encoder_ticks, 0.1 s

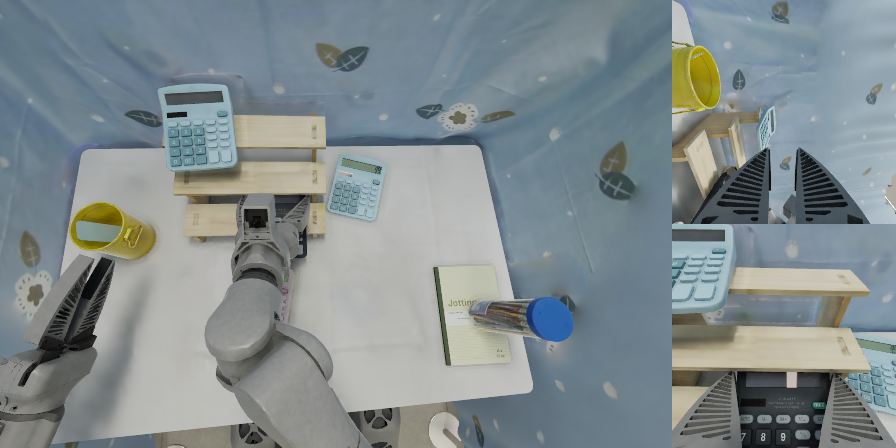R joints -42 17 -30 -89 21 -46 -50, 611 62 94, 75 -4 -66, -5 -100 1, 119. L joints 87 21 -23 -102 -106 35 -27, 469 304 229, 93 -36 9, -10 -1 99, 33. Camera 393 -4 663, 27 -9 -96, -7 -99 8
1574,2244,1705,1041,2283,1521,1475,119,3037,2283,1788,884,848,2451,1739,33

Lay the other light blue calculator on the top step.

1539,2247,1692,965,2284,1475,1446,120,3037,2283,1788,884,848,2451,1739,34
